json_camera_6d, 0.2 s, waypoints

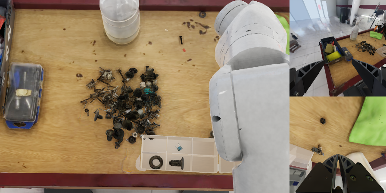R 237 33 890, 20 58 79, 87 -48 14, 2. L -436 80 688, 32 -56 76, 91 40 -8, 90. Camera 918, 0 -26 -96
{"right": {"position": [0.237, 0.033, 0.890], "rotation": [-0.456, -0.655, 0.603, 0.867, -0.479, 0.135], "gripper": 0.002}, "left": {"position": [-0.436, 0.080, 0.688], "rotation": [0.257, -0.723, -0.641, 0.913, 0.399, -0.084], "gripper": 0.090}}

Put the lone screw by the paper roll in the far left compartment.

{"right": {"position": [0.235, 0.023, 0.876], "rotation": [-0.456, -0.657, 0.601, 0.867, -0.480, 0.132], "gripper": 0.000}, "left": {"position": [-0.436, 0.080, 0.688], "rotation": [0.257, -0.723, -0.641, 0.913, 0.399, -0.084], "gripper": 0.090}}
